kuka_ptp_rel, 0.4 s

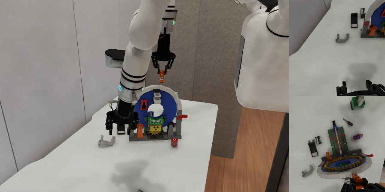R joints 129 75 -10 67 -32 68 130, 332 -29 295, 3 1 -100, -98 -20 -3, 22. L joints -84 -46 27 -101 7 -7 -282, 380 246 181, 32 -24 -92, -82 -55 -15, 48. Camera 117 763 515, 32 -88 -37, -94 -34 0

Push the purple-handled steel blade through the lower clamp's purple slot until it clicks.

R: PTP_REL {A1 -0.96, A2 4.17, A3 2.11, A4 -4.44, A5 -1.86, A6 0.75, A7 -7.00}
R: GRIP(0.0)
L: GRIP(47.7)
